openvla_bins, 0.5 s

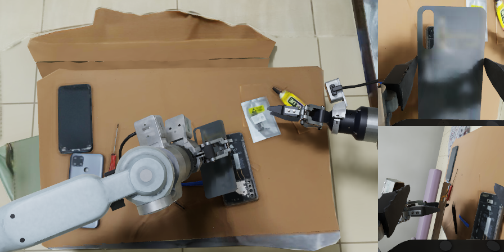R 167 -32 1159, -97 -14 21, 20 8 98, 92. L 48 49 1165, 40 -9 91, 86 -31 -41, 73. Camera 1211, 0 -32 -95

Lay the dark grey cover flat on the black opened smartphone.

163 111 145 152 164 103 255 144 136 149 120 82 140 182
